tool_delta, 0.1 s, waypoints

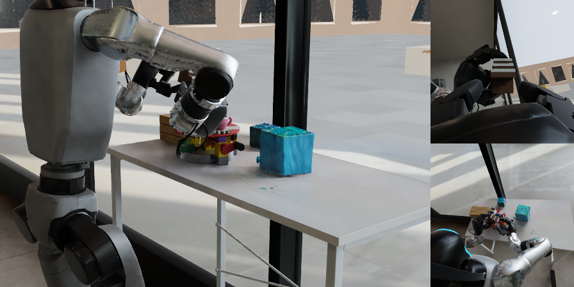R -44 186 1346, -34 -57 75, 82 21 53, 47, tips -27 49 126, -28 104 119, -53 38 50. L -60 155 1387, 98 12 -15, 14 -98 17, 45, tips 23 55 123, 27 108 126, 50 39 48. Camera 372, 0 22 97, 100 -1 0

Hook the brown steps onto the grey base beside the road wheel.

R499499500501500501506t500500500i500499500m500500500 L499500500499500501455t500499500i500500500
